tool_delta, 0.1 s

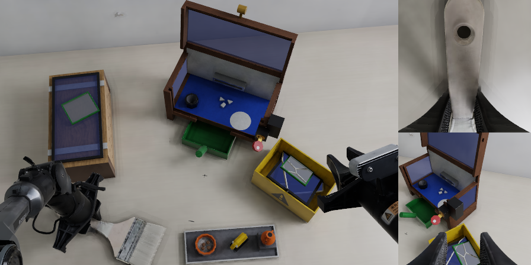R 234 676 289, -32 48 82, 93 1 36, 30. L -227 935 254, 16 99 -6, 37 0 93, 23. Camera 950, 0 89 45, 100 0 0

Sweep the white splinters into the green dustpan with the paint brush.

R500500500500500500501 L490497458497501504477
